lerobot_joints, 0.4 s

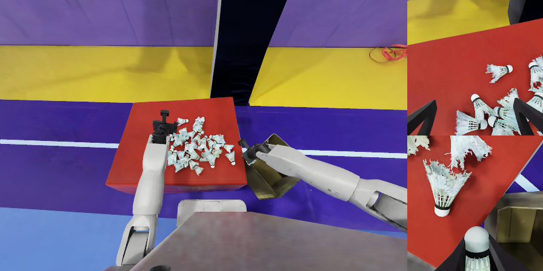R joints -24 -51 69 96 -62 -49 -13, 429 -204 94, 16 15 -97, 60 -80 -2, 23. L joints -5 9 -1 -95 -1 37 1, 608 286 215, 80 7 -60, -3 -99 -16, 89. Torso joints -395. Base. Camera 161 59 937, 45 0 -90, 0 -100 0
{"right_j1.pos": -24.1, "right_j2.pos": -51.1, "right_j3.pos": 68.5, "right_j4.pos": 95.5, "right_j5.pos": -61.6, "right_j6.pos": -48.8, "right_j7.pos": -13.2, "right_grip.pos": 25, "left_j1.pos": -4.6, "left_j2.pos": 8.9, "left_j3.pos": -0.6, "left_j4.pos": -94.8, "left_j5.pos": -0.7, "left_j6.pos": 37.4, "left_j7.pos": 0.7, "left_grip.pos": 99, "t1.pos": -395.0, "forward.pos": 0.0, "left.pos": 0.0, "turn_left.pos": 0.0}

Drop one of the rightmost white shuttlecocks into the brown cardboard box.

{"right_j1.pos": -35.2, "right_j2.pos": -56.8, "right_j3.pos": 82.0, "right_j4.pos": 95.1, "right_j5.pos": -45.1, "right_j6.pos": -45.3, "right_j7.pos": 7.5, "right_grip.pos": 22, "left_j1.pos": -4.6, "left_j2.pos": 8.9, "left_j3.pos": -0.6, "left_j4.pos": -94.8, "left_j5.pos": -0.7, "left_j6.pos": 37.4, "left_j7.pos": 0.7, "left_grip.pos": 100, "t1.pos": -395.0, "forward.pos": 0.0, "left.pos": -0.1, "turn_left.pos": 0.0}
